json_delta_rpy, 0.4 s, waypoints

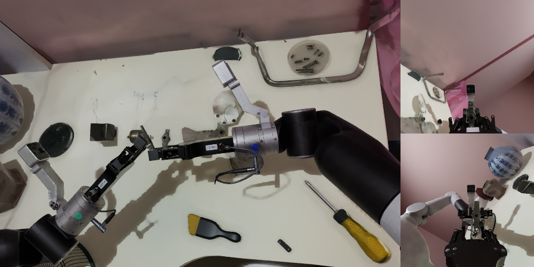R 324 62 200, -23 96 17, 43 26 -87, 32. L 338 100 208, 74 -66 16, -42 -26 87, 20. Camera 156 -195 700, 36 32 -87, 13 -95 -29

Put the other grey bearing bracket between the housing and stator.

{"right": {"position": {"x": 1.8, "y": -10.3, "z": -3.4}, "rotation": {"roll": -0.6, "pitch": -0.2, "yaw": -0.1}, "grip": 0.46}, "left": {"position": {"x": -6.2, "y": 2.6, "z": 0.8}, "rotation": {"roll": -0.3, "pitch": -0.2, "yaw": -0.5}, "grip": 0.00}}
